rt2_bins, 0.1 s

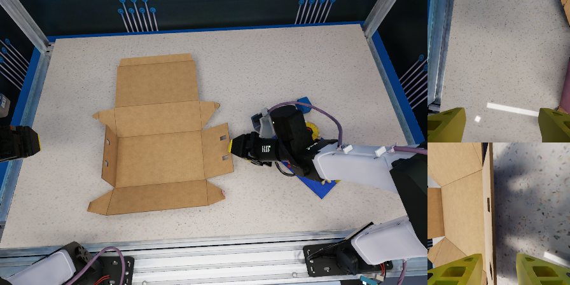R 277 -59 44, 29 75 -59, 0 -62 -79, 26. L 245 416 192, 33 6 -94, 18 -98 0, 57. Camera -1 6 696, 42 -1 -91, -5 -100 -1

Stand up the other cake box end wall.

0 128 128 128 128 128 129 185 128 128 128 128 128 128 99
